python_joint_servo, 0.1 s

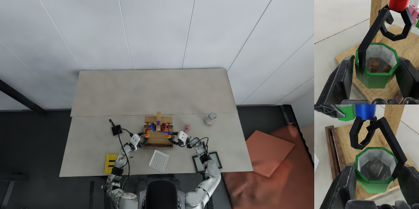R joints -61 -52 71 32 65 -13 44, 359 -68 65, 34 85 -40, 93 -37 1, 44. L joints -25 38 -13 3 -33 18 -28, 363 96 67, 70 -65 -30, -68 -73 1, 44. Camera 78 22 1104, 44 1 -90, 3 -100 1
right.servo_j([-1.072, -0.906, 1.246, 0.557, 1.137, -0.226, 0.764])
right.gripper.move(0.044)
left.servo_j([-0.438, 0.671, -0.226, 0.059, -0.579, 0.323, -0.493])
left.gripper.move(0.044)

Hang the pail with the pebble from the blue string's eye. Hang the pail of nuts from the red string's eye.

right.servo_j([-1.055, -0.894, 1.258, 0.529, 1.121, -0.228, 0.723])
right.gripper.move(0.031)
left.servo_j([-0.440, 0.645, -0.249, 0.062, -0.558, 0.316, -0.473])
left.gripper.move(0.030)
